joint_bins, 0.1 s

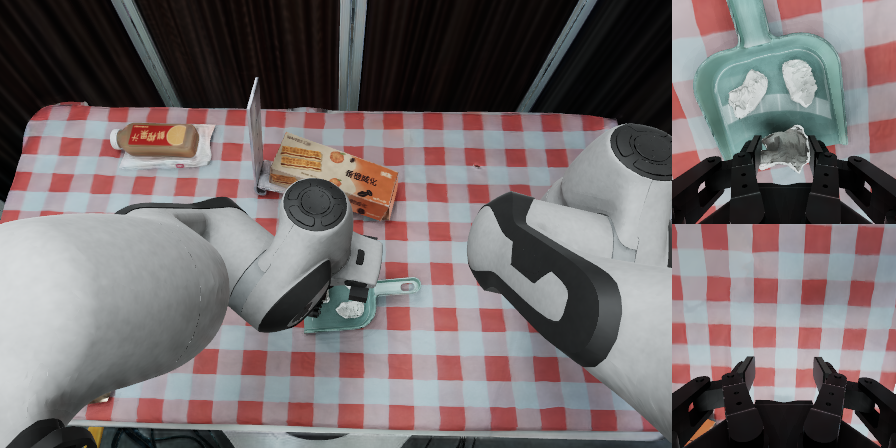R joints -25 -5 15 -149 2 144 29, 429 -329 152, 0 0 -100, -100 -6 0, 55. L joints -31 19 -2 -137 4 156 17, 412 -24 48, 0 1 -100, -99 15 0, 41. Camera 176 -57 872, 40 1 -92, 4 -100 1

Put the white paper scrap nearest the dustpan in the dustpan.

128 128 128 128 128 128 128 164 128 129 128 128 128 129 128 4
